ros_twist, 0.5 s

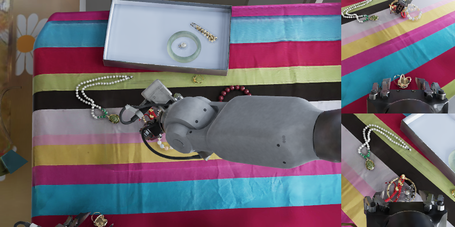R 555 28 17, 38 22 -90, 68 -73 11, 77. L 318 160 19, 50 -29 -82, -50 -87 0, 55. Camera 170 13 1119, 33 -1 -94, -4 -100 0

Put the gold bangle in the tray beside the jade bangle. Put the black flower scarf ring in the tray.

right_twist: {linear: {x: 0.005, y: -0.001, z: 0.000}, angular: {x: 0.00, y: -0.01, z: -0.01}}
right_gripper: {position: 0.021}
left_twist: {linear: {x: 0.002, y: 0.000, z: -0.003}, angular: {x: 0.01, y: 0.01, z: 0.01}}
left_gripper: {position: 0.000}
